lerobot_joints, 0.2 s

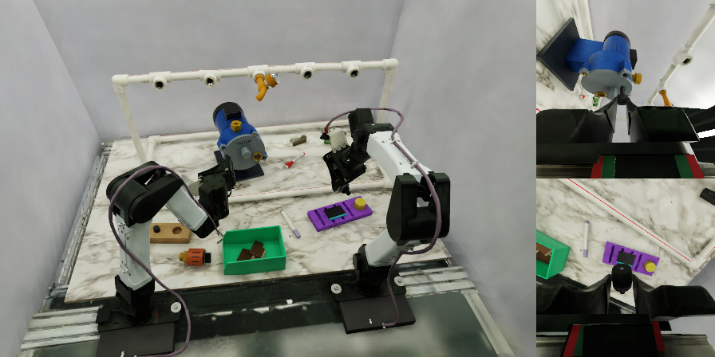R joints -2 71 61 -53 -15 -28, 265 -282 173, 43 25 -86, 51 -86 0, 37. L joints -47 107 35 72 -48 -99, 382 51 181, 100 2 2, -2 17 99, 16. Camera -425 22 886, 71 -9 -70, -12 -99 0
{"right_j1.pos": -2.0, "right_j2.pos": 71.5, "right_j3.pos": 61.5, "right_j4.pos": -53.4, "right_j5.pos": -15.1, "right_j6.pos": -28.3, "right_grip.pos": 43, "left_j1.pos": -47.3, "left_j2.pos": 106.6, "left_j3.pos": 35.5, "left_j4.pos": 71.8, "left_j5.pos": -48.2, "left_j6.pos": -99.4, "left_grip.pos": 19}

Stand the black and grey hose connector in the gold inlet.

{"right_j1.pos": -2.0, "right_j2.pos": 71.5, "right_j3.pos": 61.5, "right_j4.pos": -53.4, "right_j5.pos": -15.1, "right_j6.pos": -28.3, "right_grip.pos": 0, "left_j1.pos": -45.0, "left_j2.pos": 107.9, "left_j3.pos": 36.2, "left_j4.pos": 74.2, "left_j5.pos": -45.1, "left_j6.pos": -98.3, "left_grip.pos": 0}
